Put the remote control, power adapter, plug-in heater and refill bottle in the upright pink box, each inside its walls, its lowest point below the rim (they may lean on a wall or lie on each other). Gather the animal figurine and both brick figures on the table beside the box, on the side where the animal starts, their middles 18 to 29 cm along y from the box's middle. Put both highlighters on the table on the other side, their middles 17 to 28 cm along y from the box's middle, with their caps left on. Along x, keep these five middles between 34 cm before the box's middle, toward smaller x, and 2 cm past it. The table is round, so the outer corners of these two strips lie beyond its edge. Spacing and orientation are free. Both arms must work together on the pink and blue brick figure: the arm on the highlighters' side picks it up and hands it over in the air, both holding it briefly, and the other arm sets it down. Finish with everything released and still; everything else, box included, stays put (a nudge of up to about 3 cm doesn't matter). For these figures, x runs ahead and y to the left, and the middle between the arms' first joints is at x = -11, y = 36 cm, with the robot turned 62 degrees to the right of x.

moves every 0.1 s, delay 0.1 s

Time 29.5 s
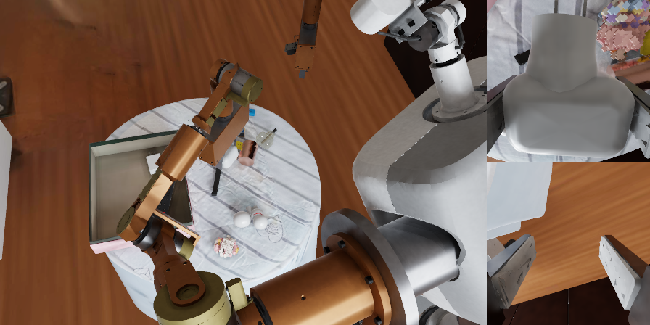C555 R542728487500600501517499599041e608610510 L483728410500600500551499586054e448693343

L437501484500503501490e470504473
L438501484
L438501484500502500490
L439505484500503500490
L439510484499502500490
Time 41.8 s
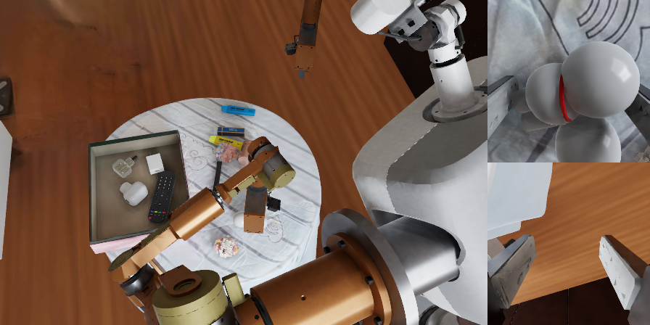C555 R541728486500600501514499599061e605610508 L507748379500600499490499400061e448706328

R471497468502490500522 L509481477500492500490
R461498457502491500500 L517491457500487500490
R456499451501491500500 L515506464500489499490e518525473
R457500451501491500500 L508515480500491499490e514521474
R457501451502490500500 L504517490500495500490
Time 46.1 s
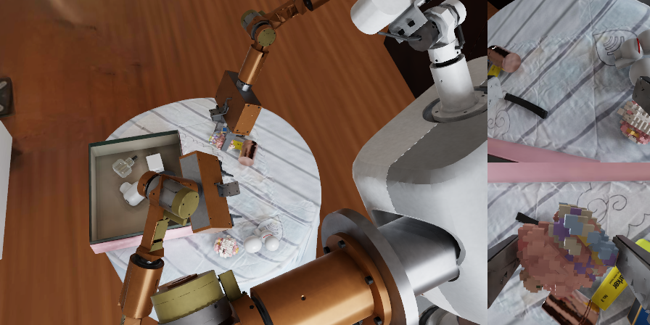C555 R484726423456579458470531590056e582642494 L491719381553573544524537410084e449721288

R497478484472509517490 L466486518518497476500
R496479480472509516490 L465486519518497476500
R496479479472509516490 L464485520519497476500
R497480476473509516490 L472487520518498476500
R497483475472509515490 L482488521518498476500
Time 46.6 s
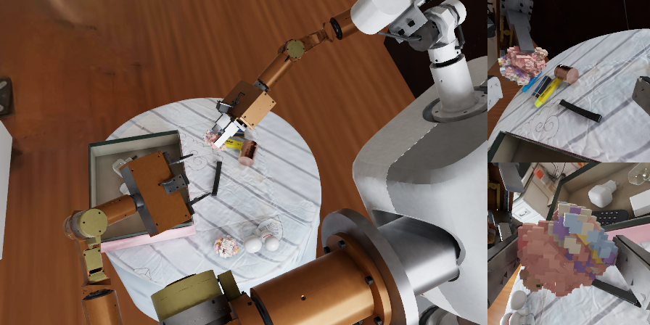C555 R481712412429532438466561571056e605674496 L473711391573525563546550427084e454724275

R498489480478507511490 L495492517514498482500
R500494485483505508490 L503496511509499487500
R500497493491502504490 L504498505505500493500
R501501498497501500490 Le507502505
hold
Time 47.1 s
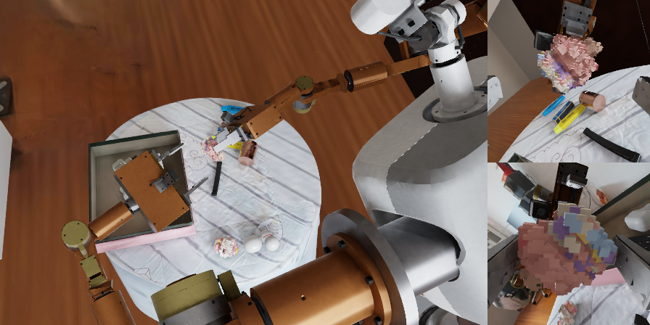C555 R480709405422507438461572557056e616703478 L472709396575500567558550435084e463727279

hold
hold
hold
L509499509
L518498518
L520498520
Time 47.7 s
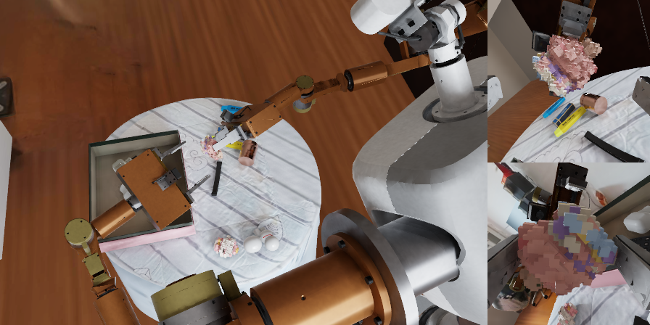C555 R480708405421507439461572557056e616703478 L476709400575500567558550435084e466728282

L518499518
L514499514
L512499510
L506499506500500500460
L502500502500500500460
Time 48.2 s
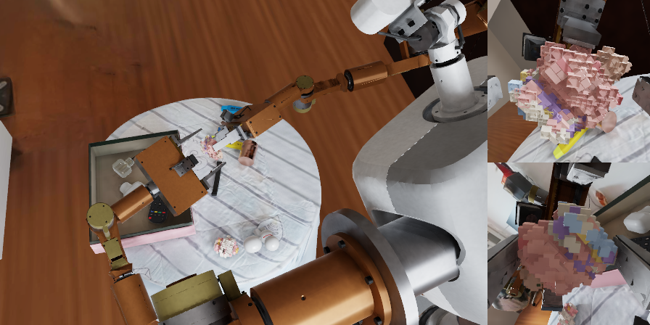C555 R480708405421507439461572557056e616703478 L483708406575499566558550435065e469728286

L500500500500500500460
L500500500500500500460
L500500500500500500460
L500500500500500500460
hold
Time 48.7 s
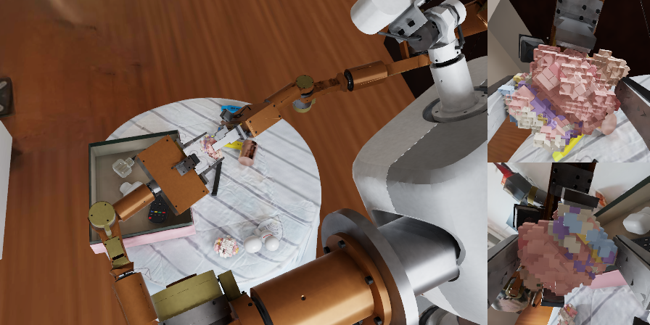C555 R480708405421507439462572558056e616703478 L483708406575500566557550435059e469728287

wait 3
R500501500
hold
R500500500500500500527
R500500501500500500527
R500500500500500500521
hold
R505499504 L492501490499500501490
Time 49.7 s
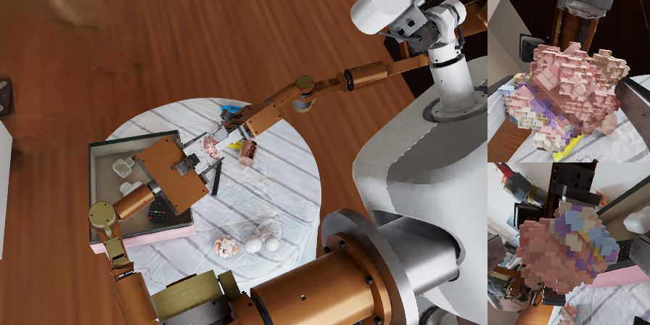C555 R480708405421507439461572557083e617703479 L483708406575500566557550435059e468728286

R510499509 L484503481498500503490
R516499515 L484512470489501514490
R520499517 L488520462481502523490
R515501518504501495460 L489523458480503527490
R508503518508502490460 L489524457479503528490
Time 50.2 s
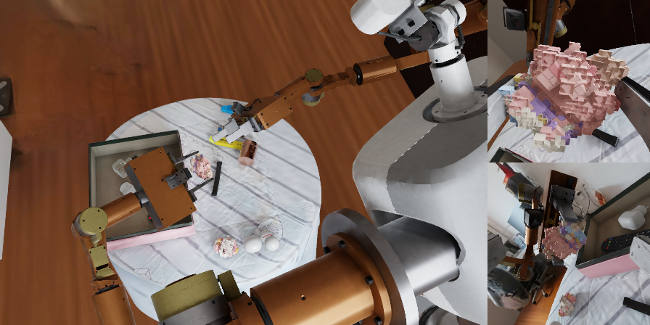C555 R488709411422511439464573558064e620692487 L477715390572535560542548423059e455724277

R506503525514504484476 L488523457479502528490e465484490
R506503522516503481500 L488523457480502528490e470485497
R501495526514503490500 L493512476489502515490
R500498519513503490500 L492514473488502515490
R502503516510503489500 L495512479491501512490
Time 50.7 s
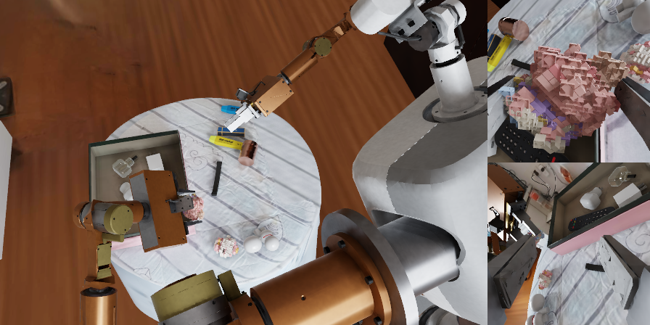C555 R492713421426545449490566574040e601641503 L472726371550577539521533408059e440717274

R502503525516503485500 L493514473489502516490
R504511524519504478500 L490524464481502524490
R503512522522504477500 L489528462479503527490
R503517517521505476500 L492526475481503525490
R501517513520505477500 L496524486482503523490e510503540
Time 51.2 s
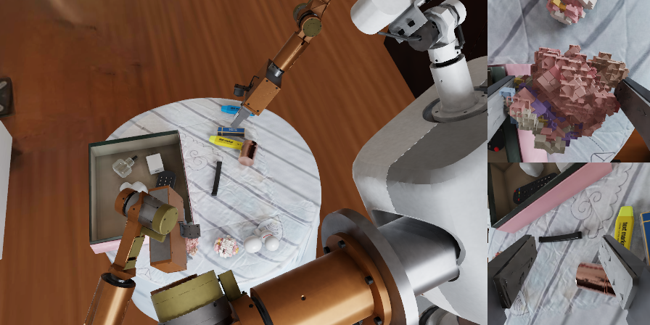C555 R495719432449582475517538591040e571593477 L467738355514598510508509401059e435714280

R502523508519504477500 L498519495489502515490e513506525
R502526505519504476500 L501516500496501506490
R501522501515503481500 L500515499
R500518498511502487500e483520475 L500514499
R501510499505501493500e494515501 L499507499500500500520
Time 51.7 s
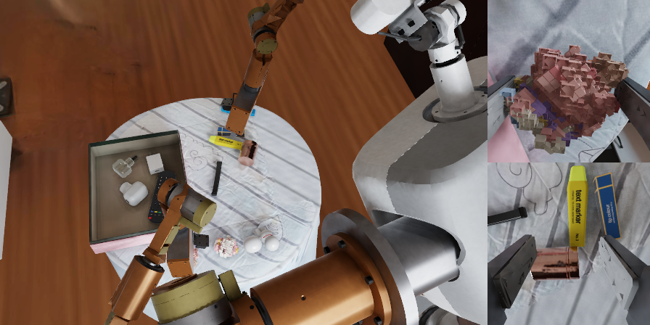C555 R496731435483598505532501595040e553587442 L467747354501600500506500400059e438715287

R499503500 L500502499500500500520e507504499
L500500500500500500515e507504501
hold
hold
hold
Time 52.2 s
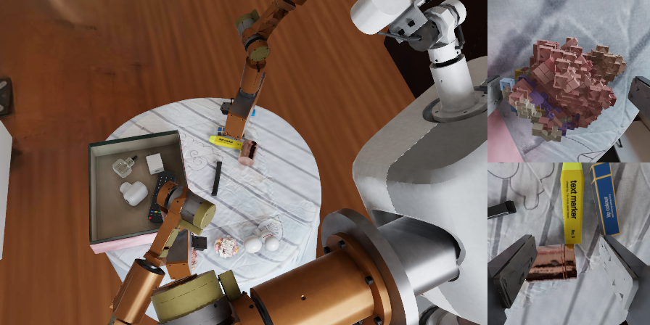C555 R496732435484599505532500595040e552592443 L466747354500600500506500400079e439715287

R499509501500498501500 L500490500
R498519503500497501500 L500480500
R498528504 L500466501500500500506
R496533503500499499500e493534515 L500457501500500500506
R497527501e496529516 L501463502e510500531
R498519501 L501472502e511501525
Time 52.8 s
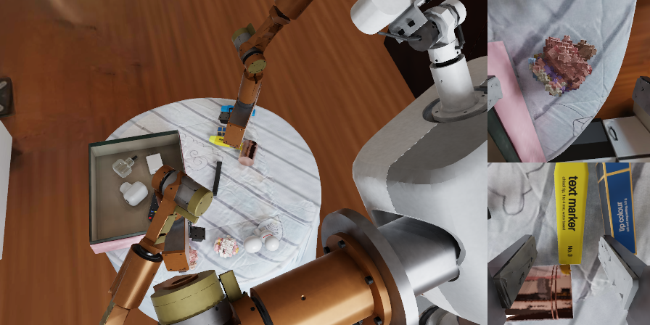C555 R495745437485599505529500596040e549601446 L466731353500600500506500400084e439714296

R498514501 L501486501
R498512500 L500496502
R500507501500500500460
R501502503500500500460e503505512
R500500502500500500479e503503511
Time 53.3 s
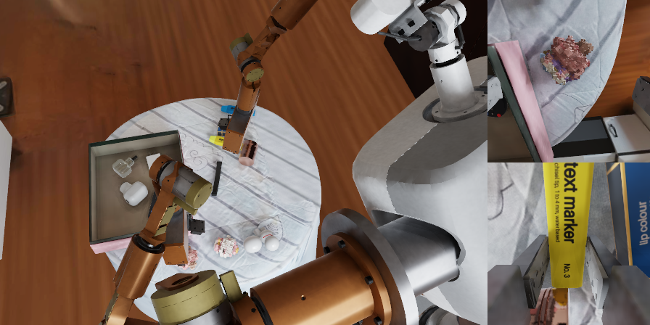C555 R494749437484599505528500596021e549607448 L466727354500600500506500400084e442715301

R500500502500500500480
R500500500500500500480
hold
hold
R494495499
R488490497
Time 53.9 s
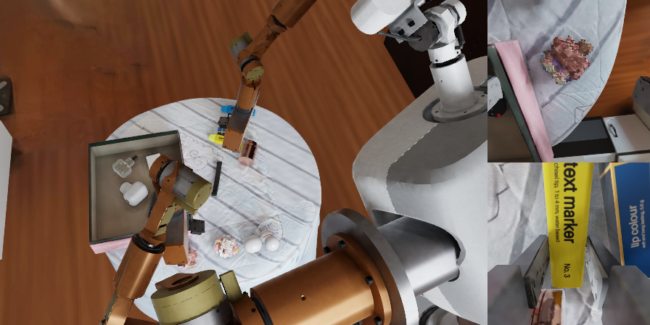C555 R493749438485599505529499596021e550607451 L466727354500600500506500400084e442715301

R487479505
R489469513
R480477529e511501528
R472490543e510521534
R475506545
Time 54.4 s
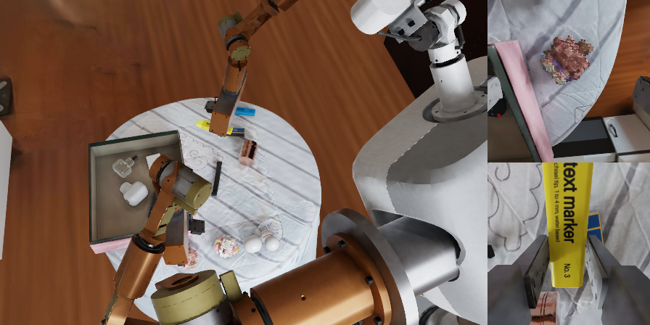C555 R484738446484599505528500596021e552607456 L466727354500600500506500400084e442715301

R477516538
R487520521
R496520507
R500517501
R500515500
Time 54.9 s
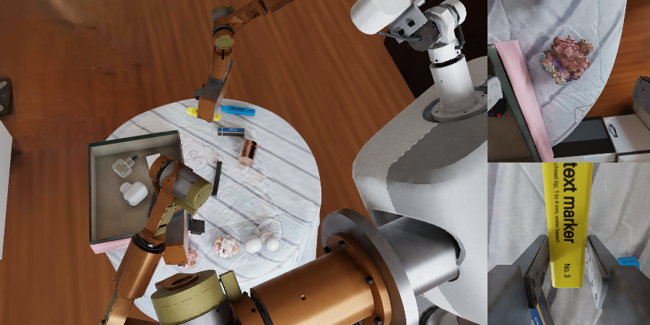C555 R477747459484599505529500596021e553621463 L466727354500600500506500400084e442715301

R500508500500500500519
R500502500500500500519
R500500500500500500513
Re502502505
Re502502505
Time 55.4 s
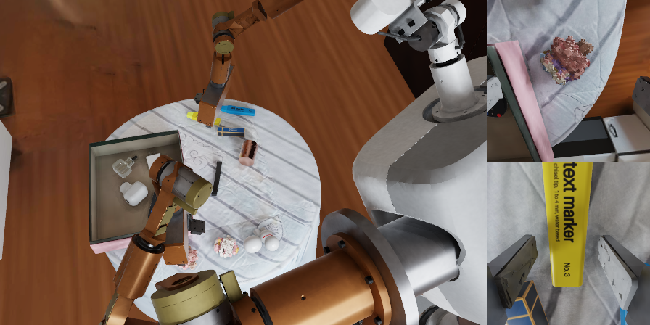C555 R477749459484599505528499596040e553624463 L466727354500600500506500400084e442715301

hold
hold
hold
R502490499
R504479499
R505466499500500501540
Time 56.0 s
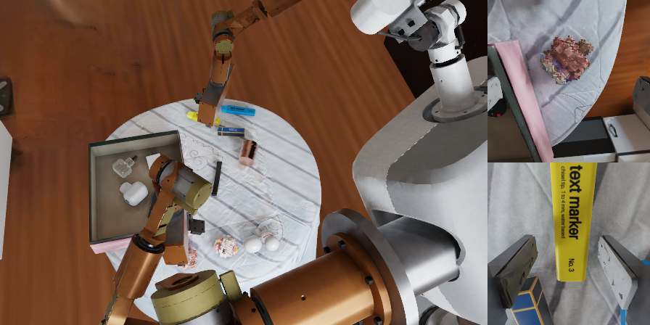C555 R478745458484599505528499596040e554620464 L466727354500600500506500400084e442715301

R507457498500500500540
R505462500500500500526
R503472500500500501505
R501486500
R500496500
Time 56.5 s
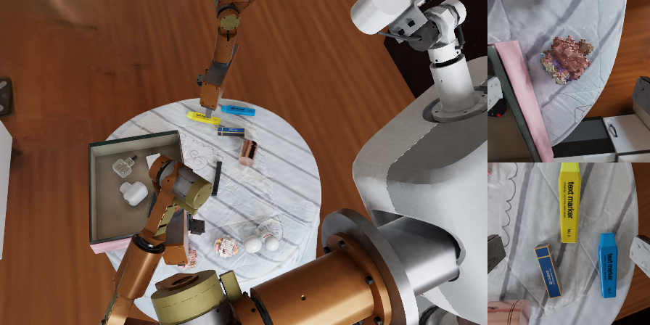C555 R480729458483598505528500596083e557606466 L466727354500600500506500400084e442715301

hold
hold
hold
hold
hold
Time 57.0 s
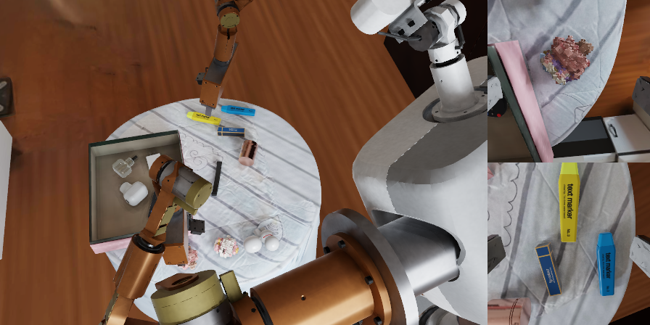C555 R480729458483598505529500596083e557606466 L466727354500600500506500400084e442715301

hold
hold
hold
hold
hold
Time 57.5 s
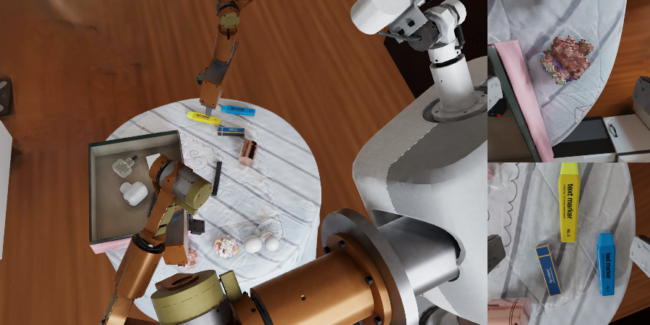C555 R480729458483598505529500596083e557606466 L466727354500600500506500400084e442715301

hold
hold
hold
hold
hold
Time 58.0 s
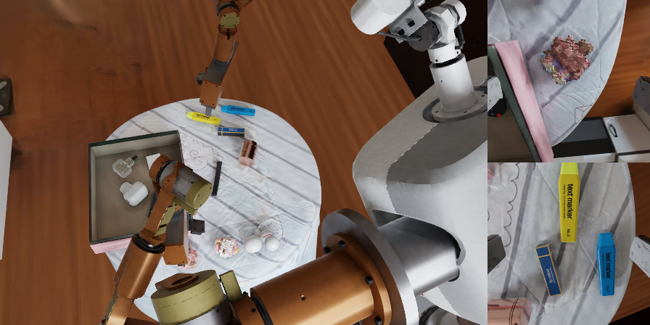C555 R480729458483598505529500596083e557606466 L466727354500600500506500400084e442715301

done
